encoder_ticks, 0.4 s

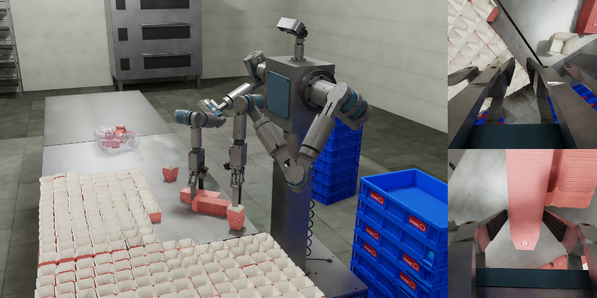R joints 155 -100 -134 -53 37 108 -95, 437 -57 27, 0 0 -100, 66 75 0, 70. L joints -128 -74 140 -122 -42 132 -31, 400 317 169, 7 10 -99, -61 -78 -12, 23. Camera 947 1675 906, -32 -88 -34, -94 34 0
3808,915,523,1440,2471,3277,962,70,587,1201,3636,662,1568,3545,1694,23

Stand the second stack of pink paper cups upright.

3808,915,523,1440,2471,3276,962,54,587,1201,3636,662,1568,3545,1694,24
